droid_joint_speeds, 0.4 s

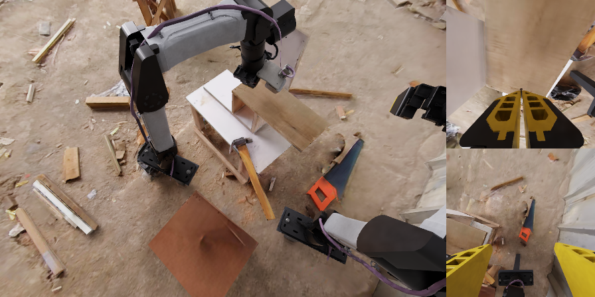R joints -13 77 97 -82 -6 -11, 278 -311 298, 47 1 -88, 0 -100 -1, 94. L joints -32 99 96 -76 -4 64, 305 90 185, 19 -3 -98, -98 9 -20, 2. Camera -120 -33 692, 34 19 -92, 44 -90 -3

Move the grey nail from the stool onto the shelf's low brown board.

[0.00, 0.00, 0.00, 0.00, 0.00, 0.00, 0.00, 0.00, 0.01, 0.01, 0.00, 0.00, -0.01, 1.00]
